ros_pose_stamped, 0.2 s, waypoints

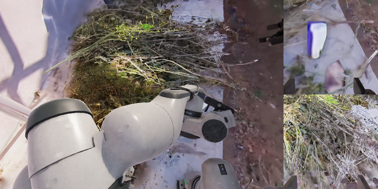R 688 -382 422, 34 67 -66, 89 -46 0, 89. L 336 -213 180, 43 -19 -88, -40 -92 0, 89. Camera 70 -1 923, 41 19 -89, 21 -97 -11
right_pose: {position: {x: 0.6876, y: -0.3819, z: 0.4218}, orientation: {x: -0.778, y: -0.476, z: -0.351, w: 0.214}}
right_gripper: {position: 0.0892}
left_pose: {position: {x: 0.3361, y: -0.2128, z: 0.1803}, orientation: {x: 0.950, y: -0.196, z: 0.237, w: 0.051}}
left_gripper: {position: 0.0886}

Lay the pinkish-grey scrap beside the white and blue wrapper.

finished: true
